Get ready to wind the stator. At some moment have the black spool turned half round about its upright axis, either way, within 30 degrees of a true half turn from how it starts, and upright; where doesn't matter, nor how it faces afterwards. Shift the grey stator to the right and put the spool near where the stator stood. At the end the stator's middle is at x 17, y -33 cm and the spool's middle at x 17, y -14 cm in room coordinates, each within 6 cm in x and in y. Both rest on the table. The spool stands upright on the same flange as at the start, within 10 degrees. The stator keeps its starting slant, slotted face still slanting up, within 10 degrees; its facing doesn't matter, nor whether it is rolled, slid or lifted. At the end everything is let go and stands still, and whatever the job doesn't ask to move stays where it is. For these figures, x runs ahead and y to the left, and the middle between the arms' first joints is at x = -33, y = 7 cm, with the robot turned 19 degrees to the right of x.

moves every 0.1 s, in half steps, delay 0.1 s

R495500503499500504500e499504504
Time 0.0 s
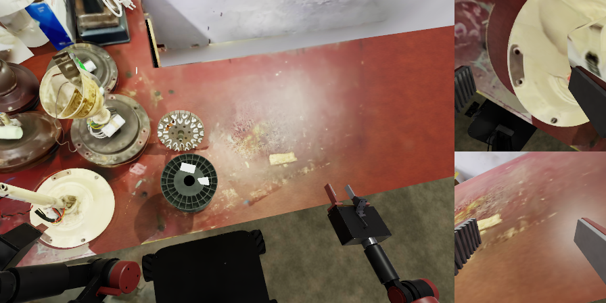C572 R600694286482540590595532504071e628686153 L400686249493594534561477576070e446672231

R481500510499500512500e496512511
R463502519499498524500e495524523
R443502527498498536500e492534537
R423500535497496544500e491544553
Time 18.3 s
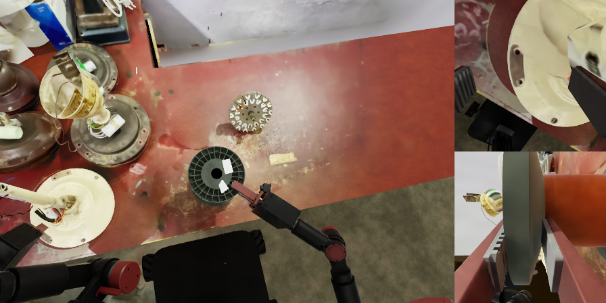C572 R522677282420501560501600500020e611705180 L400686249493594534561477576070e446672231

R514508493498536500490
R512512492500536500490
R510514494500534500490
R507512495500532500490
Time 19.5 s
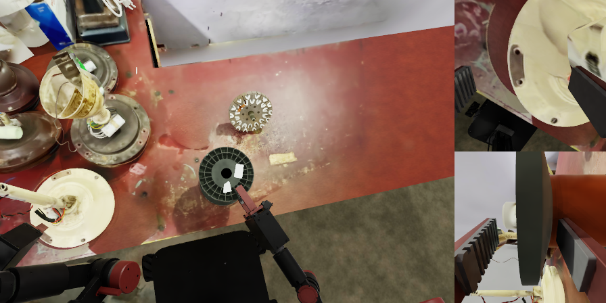C572 R525680280445501583500600500043e603695159 L400686249493594534561477576070e446672231

hold
R508500500500488500500
R515500499500476500500
R518502500500468498500
R522500501502466498500
R519500506502464500500
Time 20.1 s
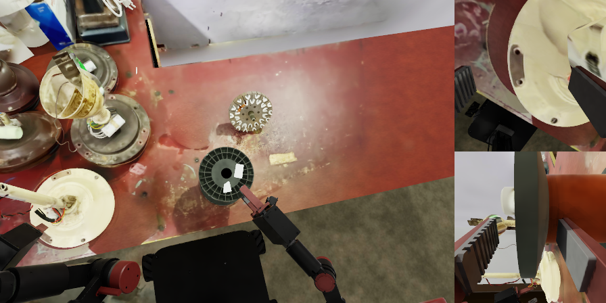C572 R529680280428501570501600500043e616700171 L400686249493594534561477576070e446672231

R515500514500464500500
R513502517500466498500
R513502517500464498500
R511498517500464500500
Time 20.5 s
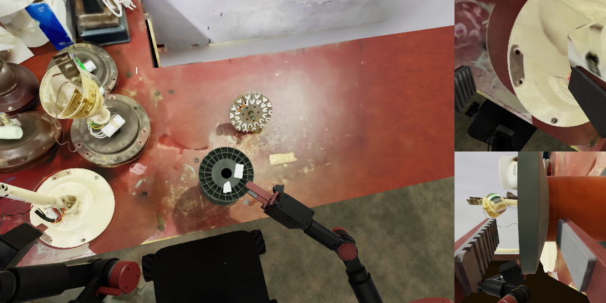C572 R531680283412501548501600500043e634704192 L400686249493594534561477576070e446672231

R510498519500464500500
R508498520500464500500
R506498522500466500500
R504498519500466500500
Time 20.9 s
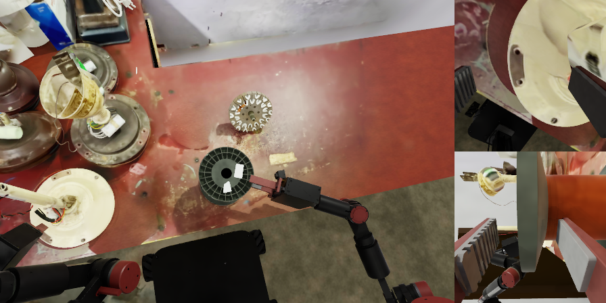C572 R533680287403501522501600500043e638703213 L400686249493594534561477576070e446672231

R504498519502464500500
R502496521502464500500
R500496520500466500500
R499498514500480500500
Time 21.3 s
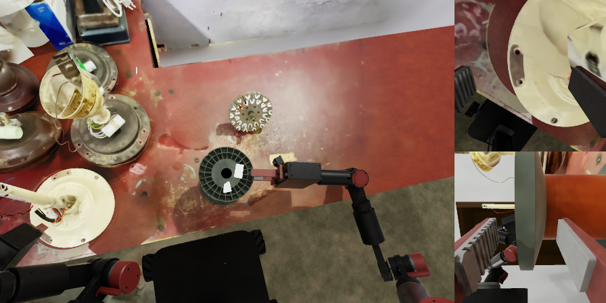C572 R534681291400501496501600500043e635700231 L400686249493594534561477576070e446672231

R499496512500482500500
R499500512500476500500
R497496512500476500500
R496498511500478500500
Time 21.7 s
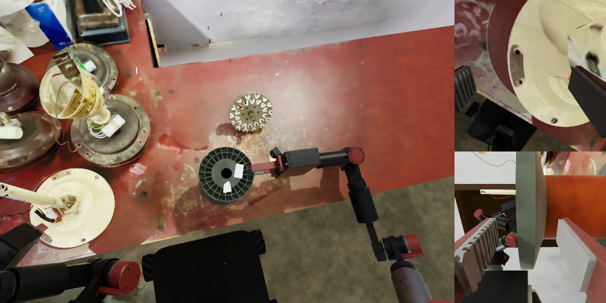C572 R534680294402501481501600500043e630696244 L400686249493594534561477576070e446672231

R496498511500480500500
R496498509500482500500
R496498507500484500500
R495498505500486500500
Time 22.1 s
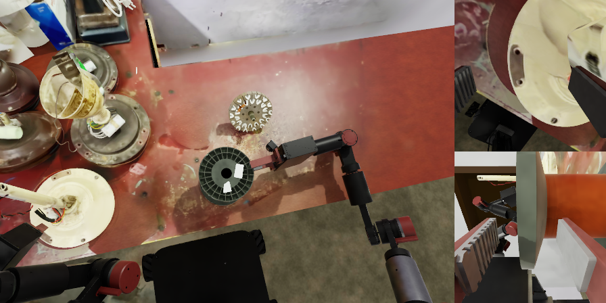C572 R533680296405501467501600500043e624692254 L400686249493594534561477576070e446672231

R492498507500488500500
R493500505500490500500
R493500503500490500500
R493500503500490500500
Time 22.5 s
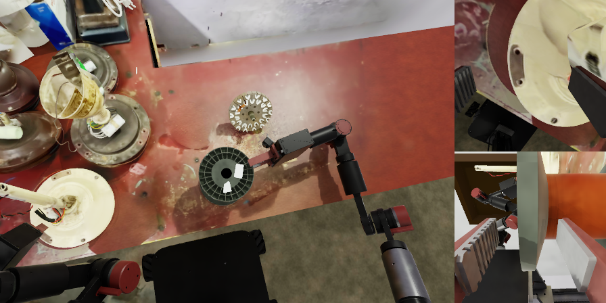C572 R532680296409501460501600500043e619688260 L400686249493594534561477576070e446672231

R493500503500490500500
R493498503500490500500
R496498501
R496500501500494500500
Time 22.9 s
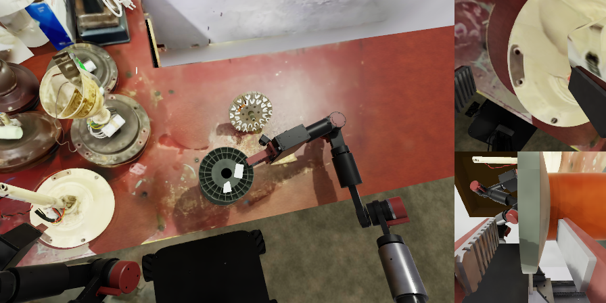C572 R531680297411501454500600500043e615684265 L400686249493594534561477576070e446672231

R496500501500492500500
R493500503500492500500
R493500503500490500500
R494500501500490500500
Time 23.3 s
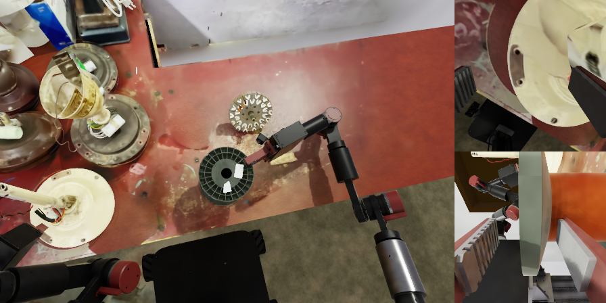C572 R530680297414500448500600500043e611680268 L400686249493594534561477576070e446672231

R494500501500492500500
hold
hold
hold
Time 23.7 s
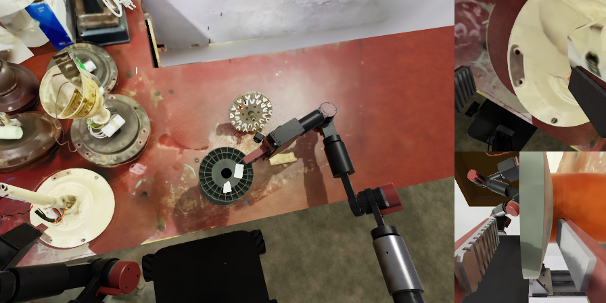C572 R529680298416500445500600500043e607677271 L400686249493594534561477576070e446672231

hold
R496502499
R492504498
R490504498
R494502499500500500460
R498500500500500500460
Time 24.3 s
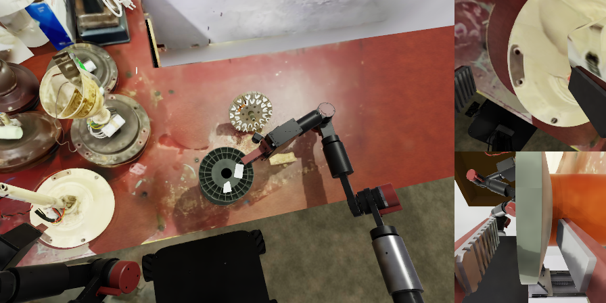C572 R528680297416500445500600500034e607677271 L400686249493594534561477576070e446672231

R500500500500500500467
R500498502500500500479
R500498500500500500480
R500498500500500500480
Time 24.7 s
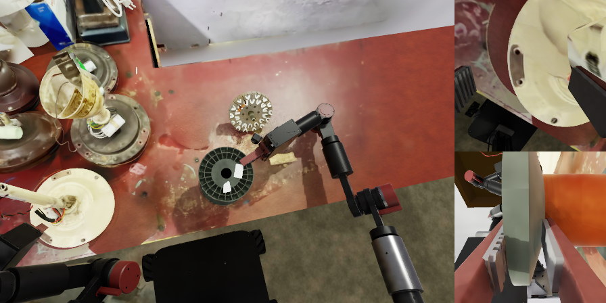C572 R527681297416501445501600500021e607677271 L400686249493594534561477576070e446672231

R500500500500500500480
R500490500
R500482500
R500478500
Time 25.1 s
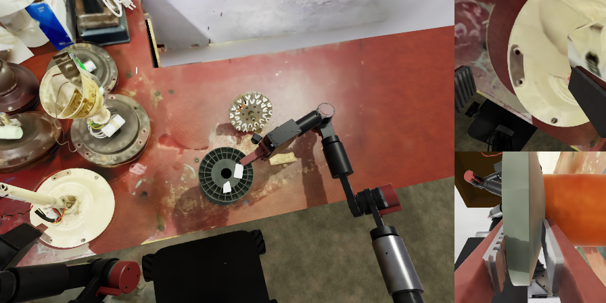C572 R527680297416502445502600500021e607677271 L400686249493594534561477576070e446672231

R500476500
R500486500
R500494500
R500498500
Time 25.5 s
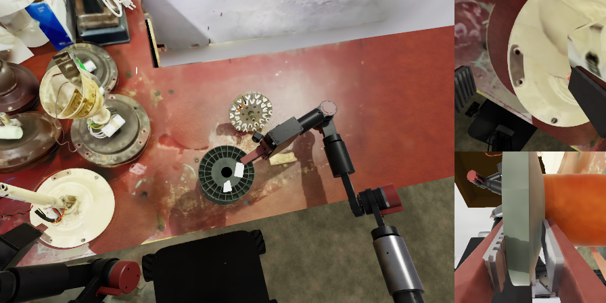C572 R527677297416502445502600500021e609678270 L400686249493594534561477576070e446672231

hold
R497498505500512502490
R494498509500524502490
R492500509500532500490
R490500510500536500490
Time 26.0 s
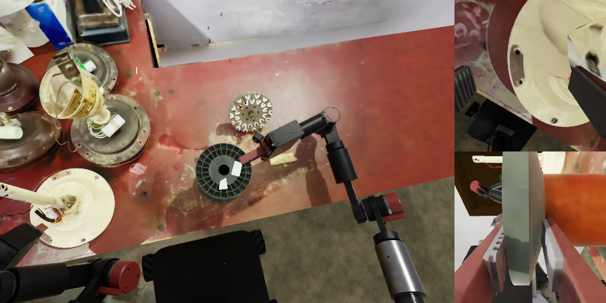C572 R526677298409502458502600500021e614685263 L400686249493594534561477576070e446672231

R490504510500538500490
R490504510500538500490
R488502510500536500490
R486500509500536500490
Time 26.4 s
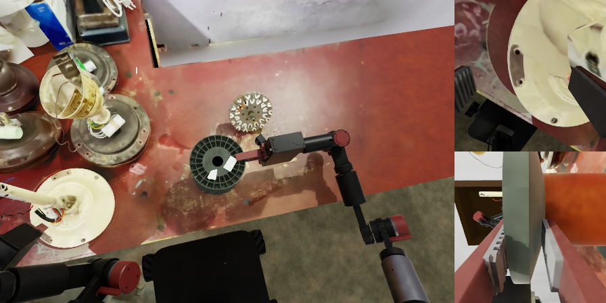C572 R523678301401502485502600500020e622695249 L400686249493594534561477576070e446672231

R484500509500538502490
R482502508500538502490
R480502508500536500490
R480500508500536500490
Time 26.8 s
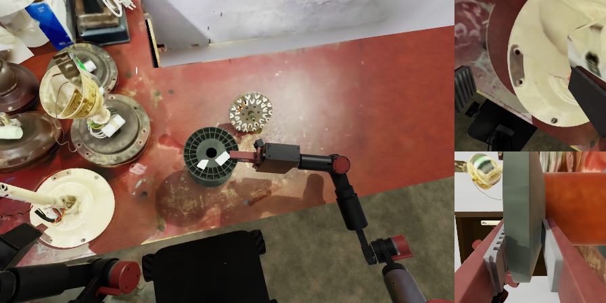C572 R518678303401502513502600500020e625702236 L400686249493594534561477576070e446672231

R480498508500538500490
R478500508500538500490
R476500509502536500490
R476498509502534500490
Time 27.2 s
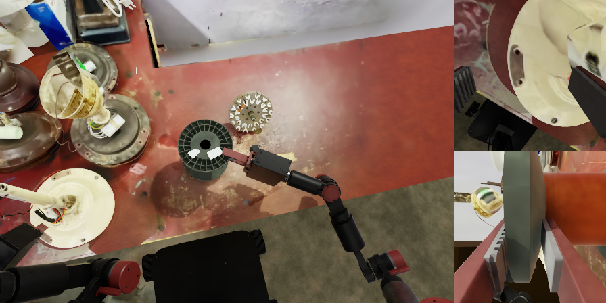C572 R513678305409502541502600499020e622706224 L400686249493594534561477576070e446672231

R476498509502534500490
R476498509502534500490
R477502509500532500490
R477504509500530500490
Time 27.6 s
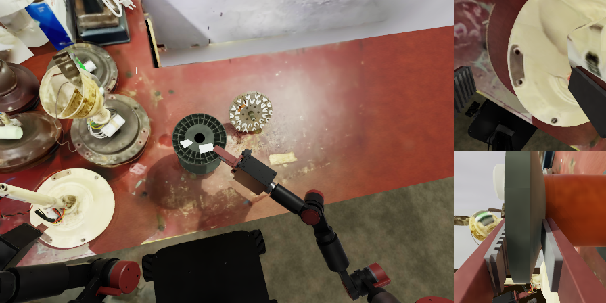C572 R508679307421503562503600499020e607709212 L400686249493594534561477576070e446672231

R477504509502530500490
R477504509502528502490
R477504509500526502490
R480504508500524500490
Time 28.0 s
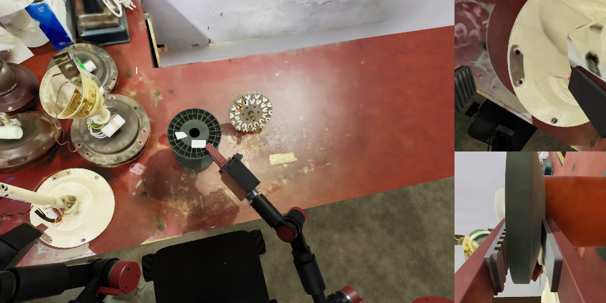C572 R503681309436502577502600499020e589707198 L400686249493594534561477576070e446672231

R489506504500514500490
R498510502
R502504500502500502525
R502502500502500500525
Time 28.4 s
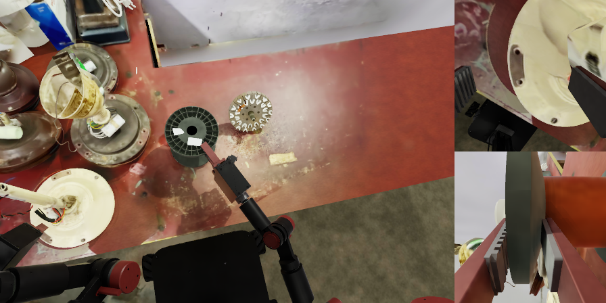C572 R502681310440501580500600499024e582705192 L400686249493594534561477576070e446672231

R500500500500500498519
R500500500500500500507
hold
hold
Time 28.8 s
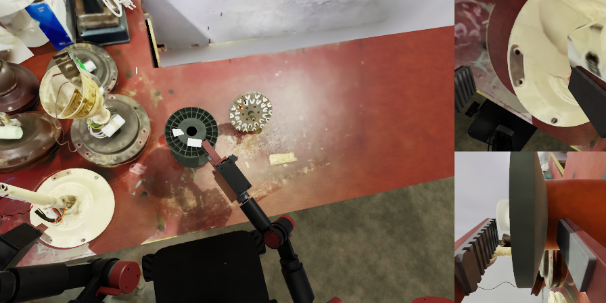C572 R502681310441500580500600500044e582705193 L400686249493594534561477576070e446672231

hold
R506498493500498500505
R509496488500498500505
R514496485500498500509
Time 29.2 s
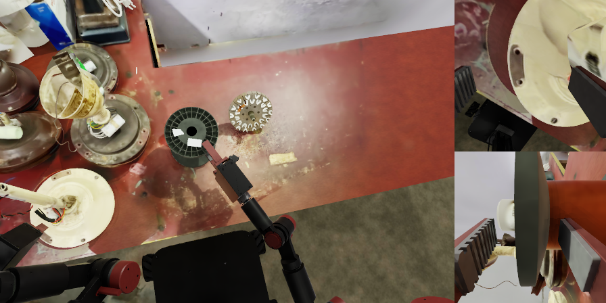C572 R503680309440500580500600500048e584705192 L400686249493594534561477576070e446672231

R516496483500498500507
R516496483500496500510
R514496485500496500507
R508498490
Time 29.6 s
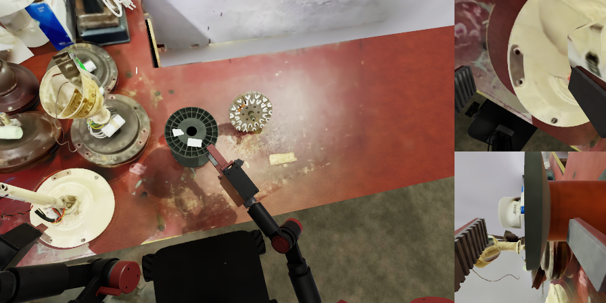C572 R506679306438500579500600500062e587706190 L400686249493594534561477576070e446672231

R508492490
R513486488500498500500
R513484488500496500505
R513484488500498500505
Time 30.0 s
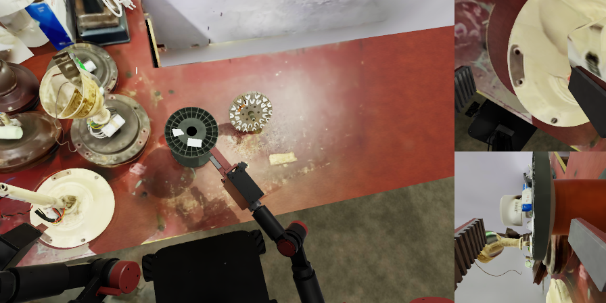C572 R508676303437500577501600500064e589706189 L400686249493594534561477576070e446672231

R513484488500498500505
R513484488
R511484488500498500500
R508486490
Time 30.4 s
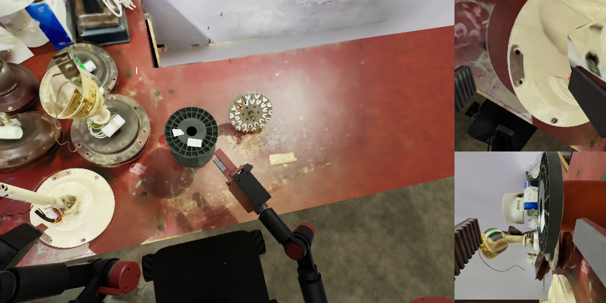C572 R511673301436500577501600501069e590706188 L400686249493594534561477576070e446672231

R505494495
hold
hold
hold
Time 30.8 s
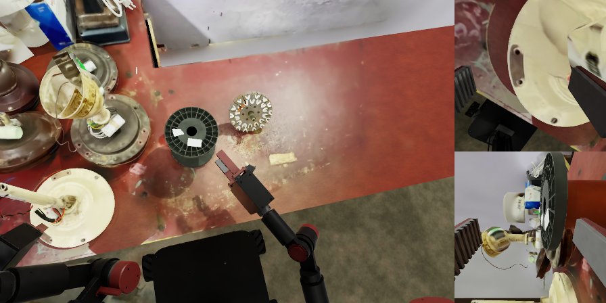C572 R512672300436500577501600501069e590706187 L400686249493594534561477576070e446672231

hold
hold
hold
hold
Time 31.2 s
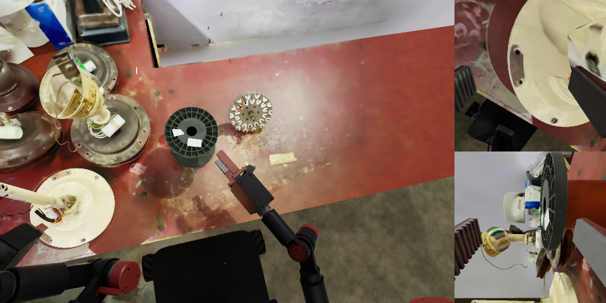C572 R511672300436500577501600500069e590706187 L400686249493594534561477576070e446672231

hold
hold
hold
hold
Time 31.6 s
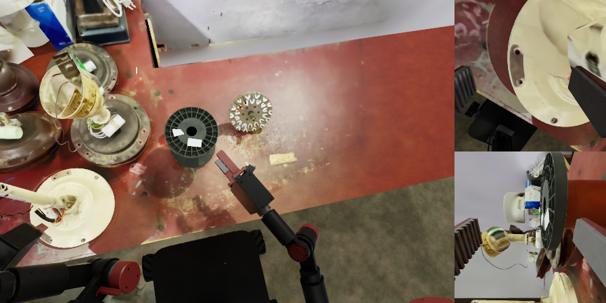C572 R512672300436500576501600500069e590706187 L400686249493594534561477576070e446672231

hold
hold
hold
hold
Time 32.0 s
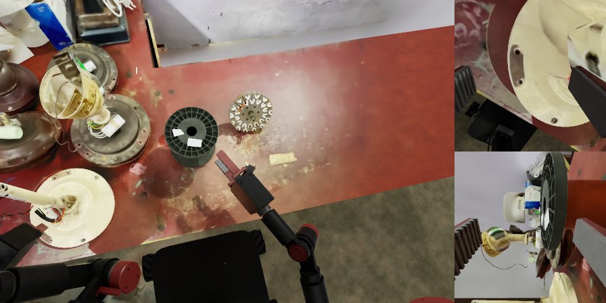C572 R512672300436500576501600500069e590706187 L400686249493594534561477576070e446672231

done
